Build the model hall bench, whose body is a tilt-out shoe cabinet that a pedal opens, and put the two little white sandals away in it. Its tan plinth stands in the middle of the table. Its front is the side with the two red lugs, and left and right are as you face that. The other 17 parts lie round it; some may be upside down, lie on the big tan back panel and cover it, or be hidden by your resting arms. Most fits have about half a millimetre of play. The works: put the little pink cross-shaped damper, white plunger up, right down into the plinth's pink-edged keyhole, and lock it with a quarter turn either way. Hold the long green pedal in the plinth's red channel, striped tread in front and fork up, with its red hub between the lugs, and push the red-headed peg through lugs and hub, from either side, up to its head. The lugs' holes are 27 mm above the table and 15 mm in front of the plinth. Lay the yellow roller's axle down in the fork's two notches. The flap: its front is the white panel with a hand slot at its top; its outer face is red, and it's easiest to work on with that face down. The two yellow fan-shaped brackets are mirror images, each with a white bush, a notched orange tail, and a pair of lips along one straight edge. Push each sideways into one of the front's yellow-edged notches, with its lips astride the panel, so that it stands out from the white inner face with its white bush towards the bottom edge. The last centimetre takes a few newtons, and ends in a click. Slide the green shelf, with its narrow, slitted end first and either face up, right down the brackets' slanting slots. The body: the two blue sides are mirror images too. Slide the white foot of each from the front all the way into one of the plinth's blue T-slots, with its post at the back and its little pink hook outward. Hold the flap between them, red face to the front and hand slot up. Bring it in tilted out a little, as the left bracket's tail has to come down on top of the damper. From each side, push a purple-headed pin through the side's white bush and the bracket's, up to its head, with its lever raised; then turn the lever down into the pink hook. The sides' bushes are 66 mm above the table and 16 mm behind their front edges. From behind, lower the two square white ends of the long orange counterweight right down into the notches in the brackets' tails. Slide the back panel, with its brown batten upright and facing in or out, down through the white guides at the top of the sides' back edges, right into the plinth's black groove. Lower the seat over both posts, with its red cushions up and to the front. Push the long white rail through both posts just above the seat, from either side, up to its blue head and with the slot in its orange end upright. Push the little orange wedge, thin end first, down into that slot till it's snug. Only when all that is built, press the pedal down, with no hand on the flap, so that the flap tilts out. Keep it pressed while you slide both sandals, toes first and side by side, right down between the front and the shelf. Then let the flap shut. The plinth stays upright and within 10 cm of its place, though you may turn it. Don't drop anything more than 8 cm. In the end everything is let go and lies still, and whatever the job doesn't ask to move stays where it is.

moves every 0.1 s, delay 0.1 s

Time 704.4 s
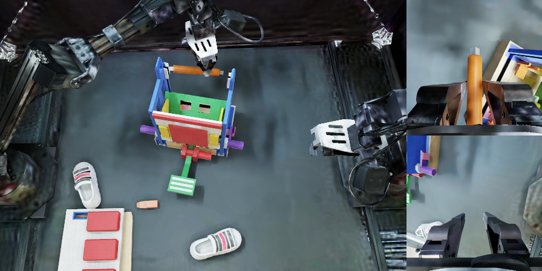C567 R561667309471596500596529506029 L501685374519595476473528592019

L510513491488492490490
L506504491484493487490
L504494493482494483490
L503485492480496481490
L501480491479498481490
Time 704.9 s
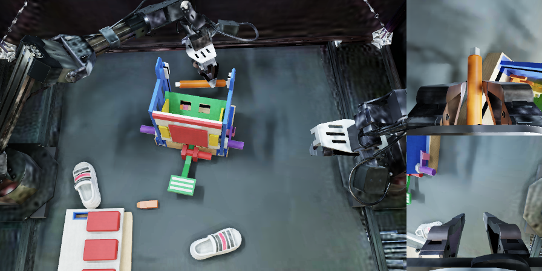C567 R561667309471596500596529506029 L504693370535585461471550582019

L500481490479499482490
L499482491480499484490
L499485493485500488490
L499487495489500491490
L502489496495500494490
